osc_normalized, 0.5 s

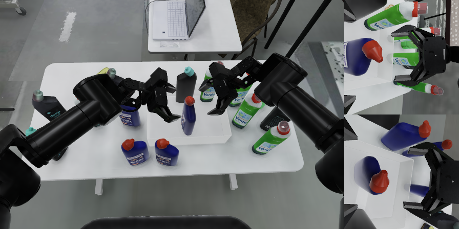R 542 -146 198, -14 64 -75, 98 21 0, 97. L 533 -59 203, 8 -84 -54, -100 -10 0, 107. Camera 146 -7 851, 47 -3 -88, -2 -100 2

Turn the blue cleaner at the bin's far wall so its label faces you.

[-0.001, 0.003, 0.000, 0.000, 0.000, 0.000, -0.82, -0.003, -0.089, -0.036, -0.010, 0.006, -0.097, -1.00]
